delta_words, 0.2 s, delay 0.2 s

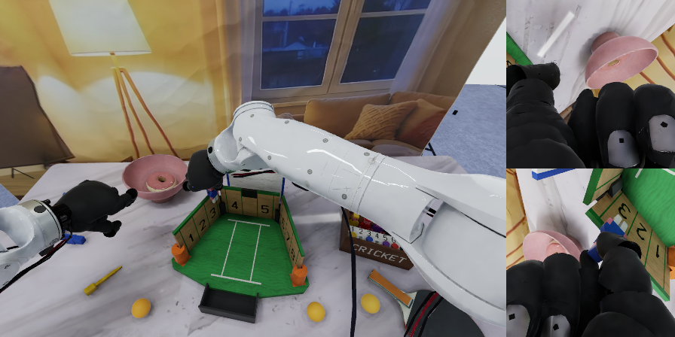R -118 437 392, 11 97 24, 88 1 -47, 13, tips -50 -118 188, -40 -138 195, -50 -116 104, -25 -109 113, -14 -106 107. L -303 424 300, 14 96 26, 11 -27 95, 33, tips -24 117 209, -10 148 210, -23 116 122, -2 109 119, 11 106 111. Camera 619, -1 69 72, 100 2 0

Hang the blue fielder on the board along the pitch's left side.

R left 4 down 7 tipaway 0 close 13t500500500i500500500 L right 0 tipaway 0 open 1t500500500i500500500
